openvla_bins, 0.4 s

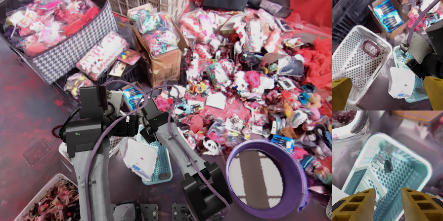R -64 98 818, -22 25 94, 73 -60 33, 33. L -160 37 624, 1 -4 100, 100 5 -1, 94. Camera 884, 1 -41 -91

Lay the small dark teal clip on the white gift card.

125 131 134 128 128 129 92 128 128 128 128 128 128 255
